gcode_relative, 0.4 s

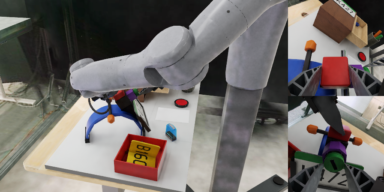R 360 -11 191, 66 21 -72, 50 -84 22, 32. L 434 25 188, -5 -79 -61, -79 -34 50, 42. Camera 131 865 680, 20 -85 -49, -97 -23 0

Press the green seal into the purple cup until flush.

T1 G91 G1 X4.9 Y2.9 Z-2.7 A0.0 B0.0 C0.0 S0.0
T2 G91 G1 X0.0 Y0.0 Z0.0 A0.0 B0.0 C0.0 S0.0
